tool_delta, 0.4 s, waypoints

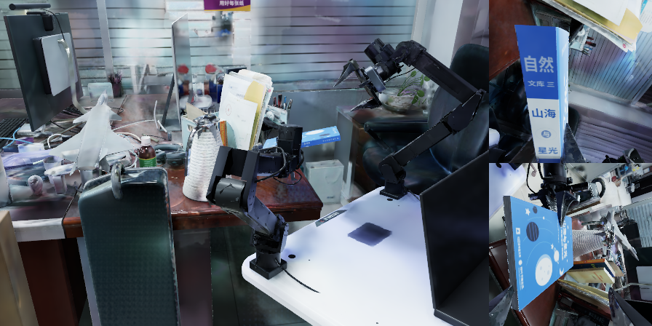R 307 309 1231, -82 48 -32, -56 -78 27, 87. L 132 434 1143, 11 17 98, -21 -96 19, 15. Camera 633, 0 39 92, 100 0 0

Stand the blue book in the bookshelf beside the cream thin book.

R499490500505499505501 L510538523489532561485
